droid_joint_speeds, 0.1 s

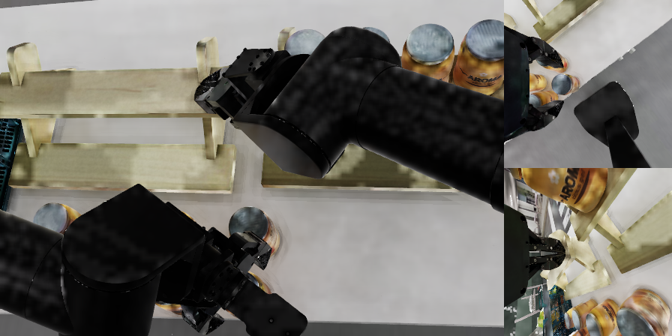R joints -67 -29 90 -80 113 -26 1, 551 20 153, 43 57 -70, -80 60 0, 0. L joints -72 13 -113 -114 2 68 -52, 276 -23 97, 0 0 -100, -80 59 0, 82. Camera 158 -192 853, 35 19 -92, 4 -98 -19

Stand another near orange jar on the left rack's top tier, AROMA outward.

[0.00, 0.00, 0.00, 0.00, 0.00, 0.00, 0.00, 1.00, 0.16, -0.05, -0.06, 0.28, -0.05, -0.17, 0.12, 0.16]
